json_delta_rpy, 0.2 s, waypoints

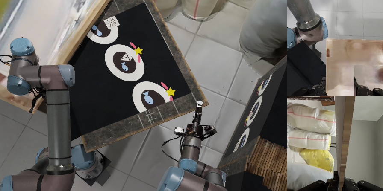R 515 15 812, 91 41 -5, 2 8 100, 6. L 82 574 938, -19 -4 -98, -25 97 1, 48. Camera -40 -90 2234, 28 22 -93, 62 -79 0

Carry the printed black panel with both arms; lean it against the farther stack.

{"right": {"position": {"x": 16.6, "y": -19.7, "z": -1.7}, "rotation": {"roll": -0.1, "pitch": 0.1, "yaw": -0.6}, "grip": 0.00}, "left": {"position": {"x": 0.9, "y": 0.0, "z": 2.1}, "rotation": {"roll": 0.1, "pitch": -0.4, "yaw": 0.0}, "grip": 0.35}}
